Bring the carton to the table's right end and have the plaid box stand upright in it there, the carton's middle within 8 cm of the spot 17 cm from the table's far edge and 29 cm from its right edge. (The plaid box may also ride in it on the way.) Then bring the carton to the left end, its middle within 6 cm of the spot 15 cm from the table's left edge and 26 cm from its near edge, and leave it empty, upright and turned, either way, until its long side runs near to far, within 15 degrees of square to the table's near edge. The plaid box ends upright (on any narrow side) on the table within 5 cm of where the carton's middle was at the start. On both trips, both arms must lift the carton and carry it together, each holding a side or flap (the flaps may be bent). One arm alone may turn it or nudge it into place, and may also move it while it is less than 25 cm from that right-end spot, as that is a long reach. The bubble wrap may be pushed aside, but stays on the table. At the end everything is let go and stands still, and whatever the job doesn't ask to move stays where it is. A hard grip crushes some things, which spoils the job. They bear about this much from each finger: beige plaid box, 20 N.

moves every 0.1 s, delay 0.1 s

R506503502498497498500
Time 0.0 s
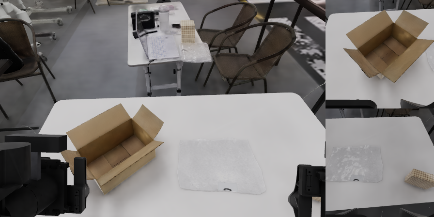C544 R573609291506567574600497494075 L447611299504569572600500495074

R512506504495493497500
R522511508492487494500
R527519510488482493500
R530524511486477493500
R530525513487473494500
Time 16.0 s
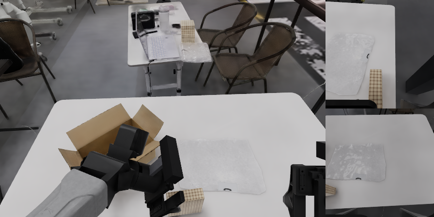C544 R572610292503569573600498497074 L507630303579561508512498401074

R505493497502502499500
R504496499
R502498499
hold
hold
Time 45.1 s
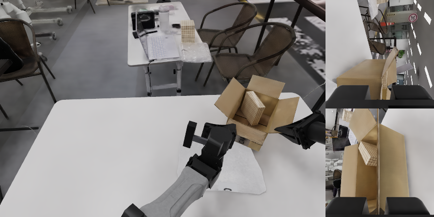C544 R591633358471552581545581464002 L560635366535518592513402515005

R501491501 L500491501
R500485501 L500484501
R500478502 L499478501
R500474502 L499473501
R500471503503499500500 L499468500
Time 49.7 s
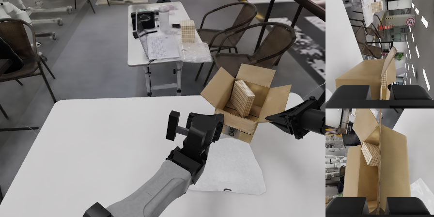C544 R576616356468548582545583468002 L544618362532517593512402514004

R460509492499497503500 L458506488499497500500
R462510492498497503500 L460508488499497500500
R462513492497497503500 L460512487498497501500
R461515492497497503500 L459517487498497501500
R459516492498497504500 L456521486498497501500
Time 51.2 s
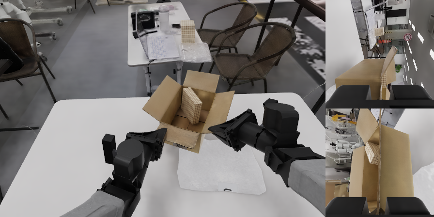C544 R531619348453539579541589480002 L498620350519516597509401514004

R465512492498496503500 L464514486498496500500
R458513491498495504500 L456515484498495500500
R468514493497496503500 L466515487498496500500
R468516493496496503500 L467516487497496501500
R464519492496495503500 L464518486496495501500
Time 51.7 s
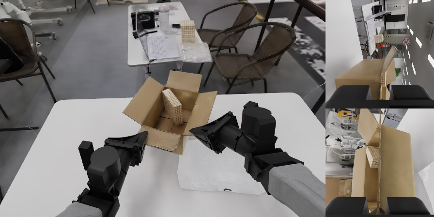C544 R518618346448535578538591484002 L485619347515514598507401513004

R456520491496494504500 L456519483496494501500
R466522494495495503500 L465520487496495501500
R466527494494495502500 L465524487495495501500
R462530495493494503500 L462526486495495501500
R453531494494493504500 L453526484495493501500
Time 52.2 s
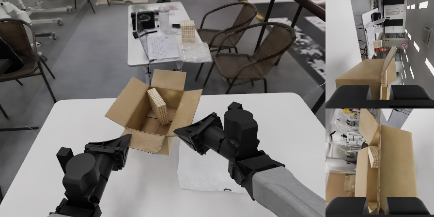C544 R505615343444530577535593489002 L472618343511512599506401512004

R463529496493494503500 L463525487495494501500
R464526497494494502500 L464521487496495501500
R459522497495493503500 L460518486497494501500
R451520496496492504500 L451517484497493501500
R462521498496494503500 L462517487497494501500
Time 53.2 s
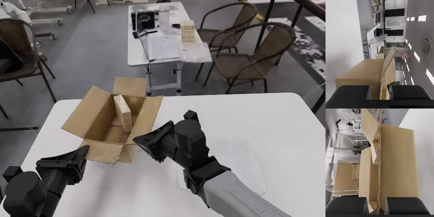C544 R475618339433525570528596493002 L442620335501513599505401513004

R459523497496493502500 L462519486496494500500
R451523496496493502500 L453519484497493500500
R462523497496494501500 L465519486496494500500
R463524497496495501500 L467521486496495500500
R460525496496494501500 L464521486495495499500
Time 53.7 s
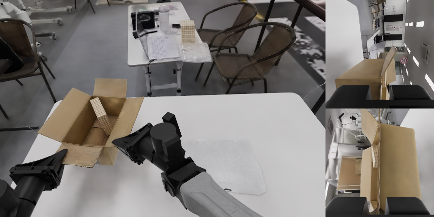C544 R461618337429521567524597495002 L428619332496512599504401512004

R452525495496494502500 L455522484495494499500
R463526496495495500500 L466522487495495499500
R464527496495496500500 L468523488495496499500
R460526496495495500500 L465523489495496499500
R457527497496496500500 L461523489495496498500
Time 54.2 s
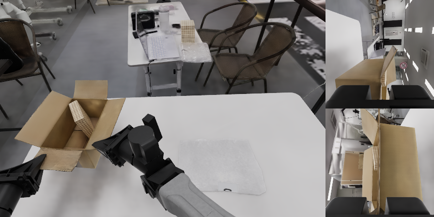C544 R446618335425518563521598497002 L414619327490511599504401512004

R456528497496497500500 L460524490495497498500
R456529497495497500500 L460525492495498498500
R468530499495498499500 L472525495495499498500
R472533499495499499500 L475528495495499498500
R472535499496499499500 L475530496495499497500
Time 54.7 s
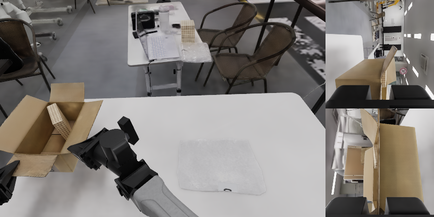C544 R430618332421516559518598498002 L398619323485511598504401511004

R472542500496499499500 L476537496495500497500
R476547499496499498500 L479542496495500497500
R484545500495500497500 L488539497495500497500
R492542501495500497500 L495539499495500497500
R495537501496500498500 L498536499496501498500
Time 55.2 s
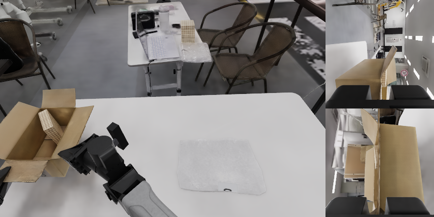C544 R422624331420515558518598498002 L390625322484512598503401512004

R496537501496500498500 L499536499496500497500
R496541500496499498500 L499538498495500496500
R496544499496499497500 L499539497494499495500
R496546499495499497500 L499540497493499495500
R496547499495499496500 L499541496493499495500
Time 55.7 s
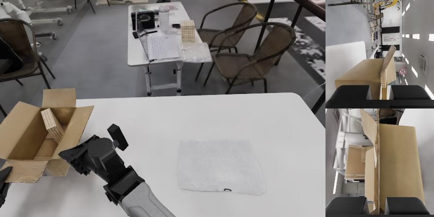C544 R422625332421514559516599499002 L390626323485509599505401509004

R496548498495499496500 L500541496493499495500
R497548498495499496500 L500540495493499495500
R497546498495499496540 L500538495493499495540
R497545498494498496540 L500536495493499495540
R497545497494498496534 L500536495493498495533
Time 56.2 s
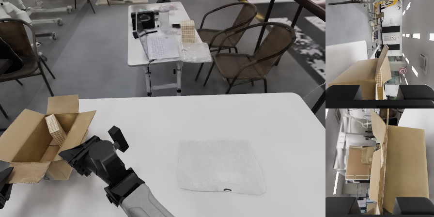C544 R422627332421512560516599500025 L390628323486509599505401510027

R496545496494498496513 L499535495493498495511
R496545496494498496500 L498536495493498495500
R496547496493498495500 L499532494493498496500
R497544496494498495500 L499522495495498497500
R497533496495498496500 L499510497
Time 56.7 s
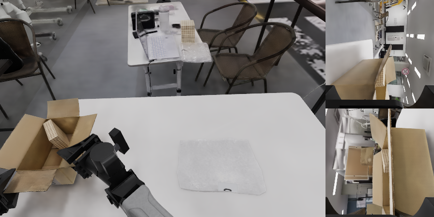C544 R422632333421514560517599498048 L390635322486514598502401514048

R498516496497498498500 L499505499
R498502496 L499503499
R498496497 L499502499
R498496497
R499496498
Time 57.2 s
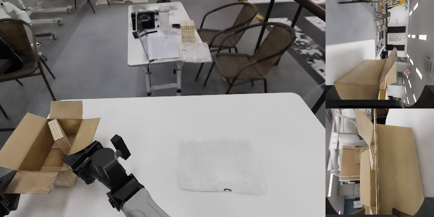C544 R422639332422519559520598495048 L390637322486515598501401515048

R499496498
R499496499
R500496500
R500496500
R500495501
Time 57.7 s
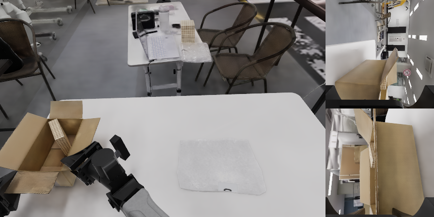C544 R422639331421519558520598495048 L390637321485515598501401516048

R500496501
R500495501
R500495501
R510491508502502498510 L502498487500500500510
R520487515504503495510 L504496474500500500510
R536483525507506491500 L508489456501500502505
R551477534510508488500 L512474447504502505500
R558467536512509488500 L517458459502504512500
R557461532513509489500 L520451475498505519500
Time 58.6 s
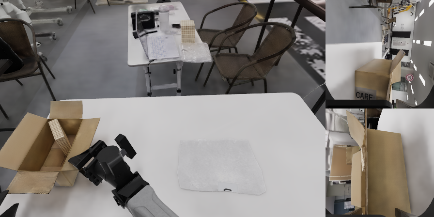C544 R429642335425527560530595495058 L391639306481521596496402521058

R550462519512508490500 L520446502495506526500
R543469508510506490500 L516447521494506530500
R540474502509506489500 L510450538493505532500
R539476499509506489500 L501446544495502534500
R543473496509507489500 L497449545495501534500
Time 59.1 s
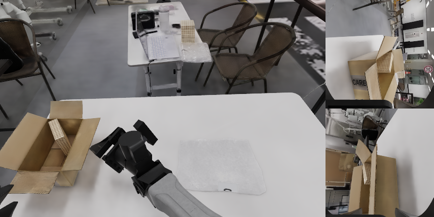C544 R446635339432532566543591500058 L400628307484533593518408535058

R549469496510507489500 L497454544494501533500
R560465494511509486500 L496463544493502532500
R568463491511509484500 L496474544491502531500
R573466488511510482500 L496487544490502529500
R575472486510509481500 L496492544490503528500
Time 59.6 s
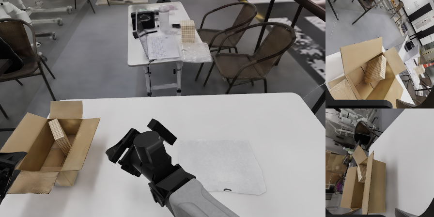C544 R464628331442538572557582503058 L403618324478539589550426544058

R576477484509509479500 L496496544490504528500
R576481483508508478500 L497498544490504528500
R577479483507508478500 L498501544490505527500
R577477482507507478500 L498503544490506527500
R578477481506507479500 L498504543490506526500
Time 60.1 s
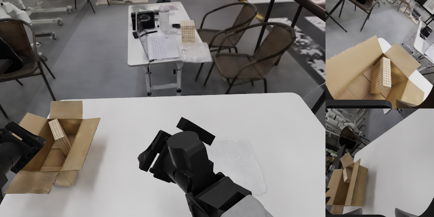C544 R490619322457547577576565502058 L403624341472548583573454551058

R577479480506506478500 L499504543489507526500
R577485479504506478500 L500502542490507525500
R577490478503505478500 L501501542491508525500
R578494477502504478500 L500497536493507521500
R578496477501503478500 L500496530494506518500
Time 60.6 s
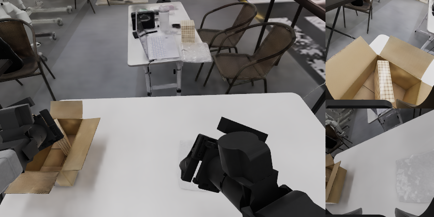C544 R518612312474554580590544499058 L404633356466554577587486548058

R577497476500503478500 L500490520498504512500
R576497475499502478500 L501486514501502508500
R575498473498501478500 L502484510503501505500
R574498473497500479500 L504484511503501503500
R570499473496499480500 L506486510503502502500
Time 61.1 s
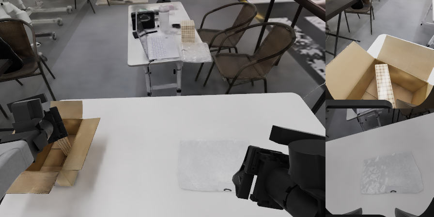C544 R548609302493562578597521493058 L402635359462555574589500546058

R567499473495497481500 L506486511504502502500
R555500477496496483500 L506489509503502501500
R544499481497495486500 L503493506
R525498488499495491500 L501496503
R513500492499496494500
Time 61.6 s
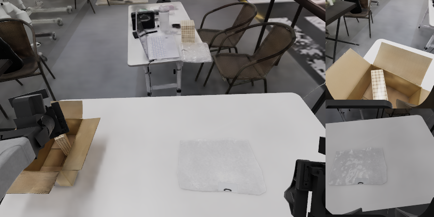C544 R571609293506567574600501491058 L404631362462552577590500544058

R505499496500497497500
R504499496
R504499496
R505499497
R504499497
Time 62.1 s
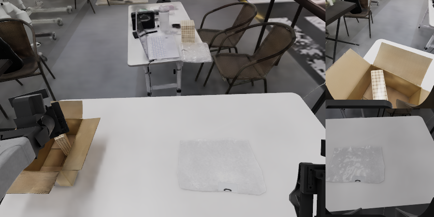C544 R572609292505567574600499494058 L404631362462552577590500544058

R503500497
R501502498
R501503498
R500504499
R500503499
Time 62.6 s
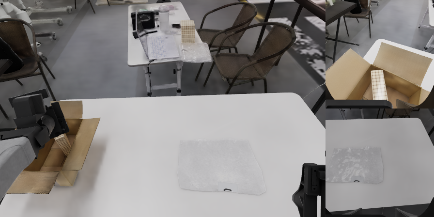C544 R573608292506567574600498494058 L404631362462552577590500544058

hold
hold
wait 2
L497506503
L495511506
L492518510
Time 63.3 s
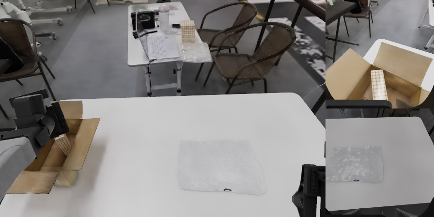C544 R573609292506567574600498494058 L404632362462552576590500544058

L490521513501501500500
L490519514
L489517513
L489512511
L490508510
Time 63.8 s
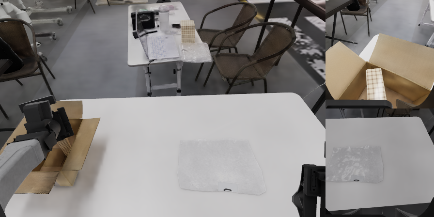C544 R573609292506567574600498494058 L402643367463553577590500543058

L491502506501500501495
L493497504501500501495
L493494502501500501495
L494494501502500501495
L494496500501500500495
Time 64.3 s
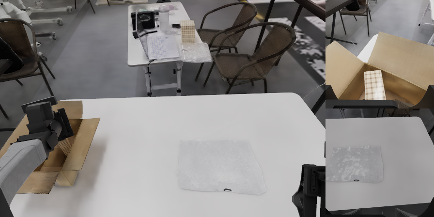C544 R573609292506567574600498494058 L401645369463553577590500543049

L494498500501500500495
L495498499500499500495
L497498499500499500495
L499498500500500500495
L500498501500500500495
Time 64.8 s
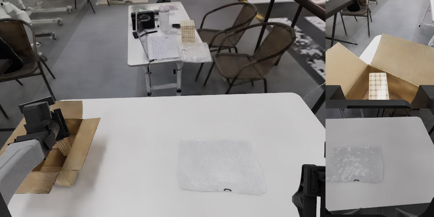C544 R573609292506567574600498494058 L400644369463552577590500543036

L500498500500500500495
L500499500500500500495
L501501500500500500495
hold
hold
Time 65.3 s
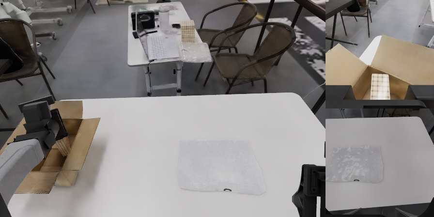C544 R573609292506567574600498494058 L400644369463552577590500543026

hold
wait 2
L502493497500500500495
L504486495500500500495
L509470492500500500495
L514455488500500500495
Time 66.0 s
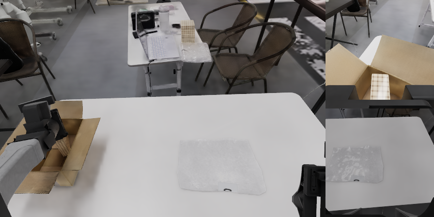C544 R573609292506567574600498494058 L400644369463553577590500543022

L518433487503500500495
L523412491507500501495
L519415499510499502508
L511429504513499503500
L512432496510498502500
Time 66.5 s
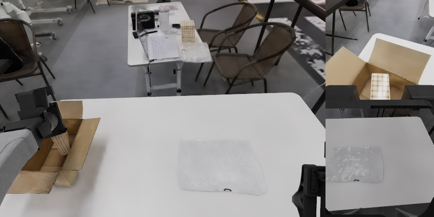C544 R573609292506567574600498494058 L406631364465557574591502541021

L516431488506497501500
L525417484508498501500
L521419492512498501500
L523412488514498501500
L526417479513497500500
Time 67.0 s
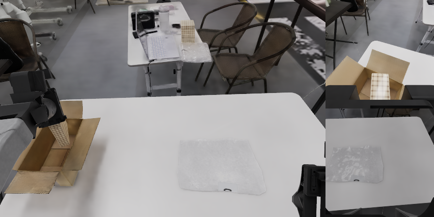C544 R573609292506567574600498494058 L412614361465556575591502541021

L533419472512497500500
L526434479511497500500
L529434476511497499500
L531436469509496499500
L537446467508496498500
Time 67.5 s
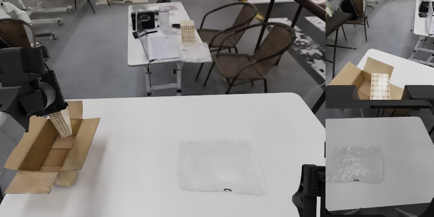C544 R573609292506567574600498494058 L423596353465553577591501541021

L541450471509497498500
L537458473508496498500
L530479481506495498500
L525496489505495499500
L520513493502495499500
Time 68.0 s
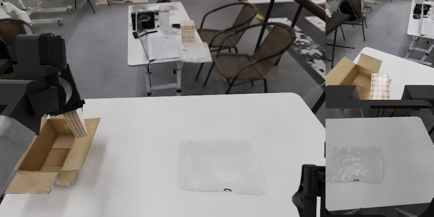C544 R573609292506567574600498494058 L440587346465551579591499541021

L515527495498496500500
L513532498498496500500
L508520497499496500500
L510522497500497500500
L512528500
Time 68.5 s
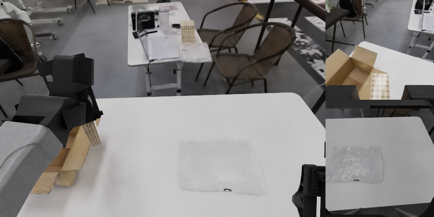C544 R573609292506567574600498494058 L446598347464552577590500543021

L514539499498498500500
L515539499
L514538502
L514545502
L511542499497497501500
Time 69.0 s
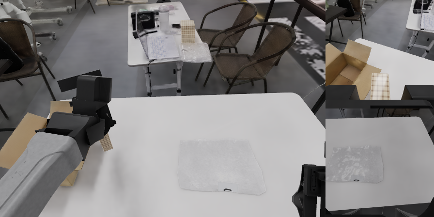C544 R573609292506567574600498494058 L451610350464551578590499543021

L511545499497497501500
L510541500499497501500
L509540499
L508538497498498501500
L506531496498498501500
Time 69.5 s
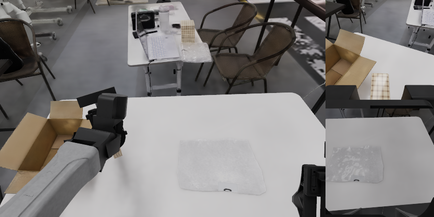C544 R573609292506567574600498494058 L455624352463551578590499543021

L504526495
L502522494
L502522494
L502522494
L503522494
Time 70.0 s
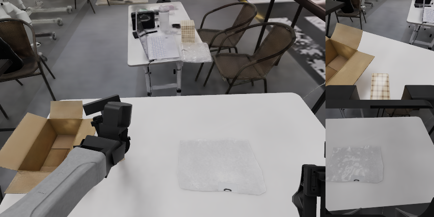C544 R573609292506567574600498494058 L456630352462550578590500544021

L503521494
L503520494
L503519494
L502516493
L502514493
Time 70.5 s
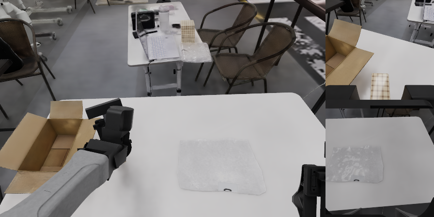C544 R573609292506567574600498494058 L457634353462550578590500544021

L502512493
L502510494
L502511494
L502511494
L502509495
L501505497
